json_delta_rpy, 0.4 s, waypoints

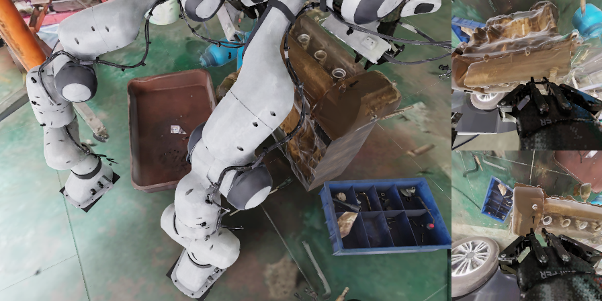R 506 -466 696, 25 -7 -97, 31 95 1, 26. L 603 -190 614, 52 -43 -74, 64 77 0, 28. Camera -146 -496 1198, 42 29 -86, 56 -83 0

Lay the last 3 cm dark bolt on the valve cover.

{"right": {"position": {"x": 0.0, "y": -0.1, "z": 0.0}}, "left": {"position": {"x": 0.4, "y": 0.4, "z": 1.6}, "rotation": {"roll": -0.2, "pitch": 0.4, "yaw": 0.0}, "grip": 0.49}}
